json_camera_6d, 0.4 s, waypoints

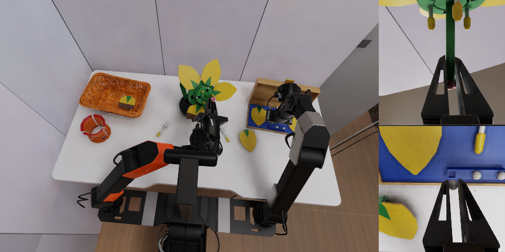R 376 -18 950, 4 24 97, 98 18 -9, 10. L 77 -92 749, 4 -94 35, -94 -15 -31, 9. Camera 889, 1 -46 -89
{"right": {"position": [0.376, -0.018, 0.950], "rotation": [0.195, -0.953, 0.231, 0.980, 0.180, -0.086], "gripper": 0.010}, "left": {"position": [0.077, -0.092, 0.749], "rotation": [-0.341, 0.318, 0.885, -0.939, -0.153, -0.307], "gripper": 0.009}}

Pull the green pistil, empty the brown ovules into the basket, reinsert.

{"right": {"position": [0.376, -0.019, 0.950], "rotation": [0.198, -0.953, 0.228, 0.980, 0.185, -0.078], "gripper": 0.004}, "left": {"position": [0.087, -0.081, 0.702], "rotation": [-0.333, 0.311, 0.890, -0.942, -0.144, -0.302], "gripper": 0.000}}
